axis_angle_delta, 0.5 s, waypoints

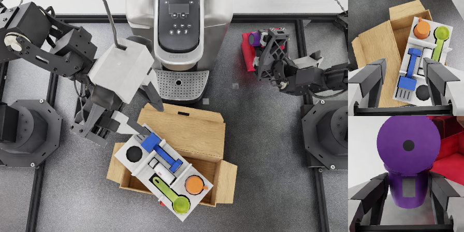R 271 -234 105, 88 17 -44, -46 7 -89, 41. L -52 47 397, -29 -58 -76, -90 43 2, 39. Camera -165 1 815, 27 2 -96, 1 -100 -2

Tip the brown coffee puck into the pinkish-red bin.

right position: -0.9 0.3 2.8; rotation: -0.85 -0.19 0.49 25.1; gripper: 3.0
left position: 0.0 0.0 0.1; rotation: 0.41 -0.32 -0.86 0.6; gripper: 4.0
